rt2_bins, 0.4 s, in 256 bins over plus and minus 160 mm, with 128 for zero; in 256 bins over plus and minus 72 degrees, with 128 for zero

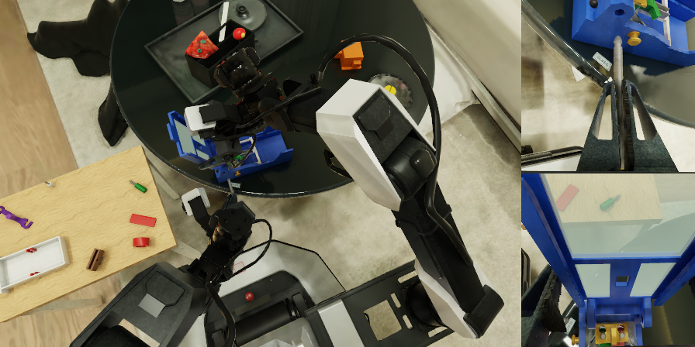R 455 -22 166, 14 81 -57, 99 -8 13, 84. L 354 -49 57, 74 -38 -56, -7 -87 50, 7. Camera 157 -33 742, 31 -13 -94, -39 -92 0

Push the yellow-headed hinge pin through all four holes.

0 126 129 122 129 128 129 77 128 128 128 128 128 128 255
